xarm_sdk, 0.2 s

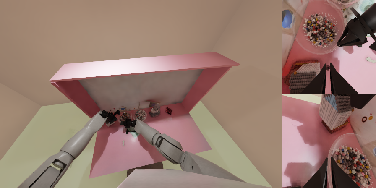R 513 273 65, 22 79 -57, 94 -2 33, 7. L 521 338 155, 19 -29 -94, -84 -54 0, 8. Base. Camera 159 59 1003, 66 0 -75, 0 -100 0
right.set_servo_cartesian([512.6, 273.2, 64.5, 149.8, -48.8, 112.2])
right.set_gripper_position(69)
left.set_servo_cartesian([521.3, 338.4, 154.8, -180.0, -20.0, -57.1])
left.set_gripper_position(74)
base.move(0.0, 0.0, 0.0)

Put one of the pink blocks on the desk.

right.set_servo_cartesian([512.6, 271.3, 62.7, 150.6, -48.1, 111.6])
right.set_gripper_position(18)
left.set_servo_cartesian([501.0, 358.4, 165.4, -180.2, -23.4, -55.9])
left.set_gripper_position(25)
